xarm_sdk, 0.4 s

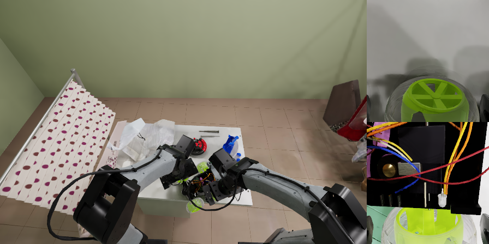R 192 -62 40, 6 19 -98, 43 -89 -15, 97. L 259 90 42, 19 -7 -98, 43 -89 14, 98. Camera -84 54 788, 65 3 -76, 3 -100 -1
right.set_servo_cartesian([191.9, -61.6, 39.9, -171.4, -7.9, 24.3])
right.set_gripper_position(844)
left.set_servo_cartesian([259.1, 89.5, 41.8, 171.6, -8.0, 27.2])
left.set_gripper_position(844)

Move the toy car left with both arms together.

right.set_servo_cartesian([191.9, -61.6, 39.8, -171.4, -7.9, 24.3])
right.set_gripper_position(848)
left.set_servo_cartesian([259.6, 90.0, 39.7, 171.7, -8.3, 27.5])
left.set_gripper_position(850)
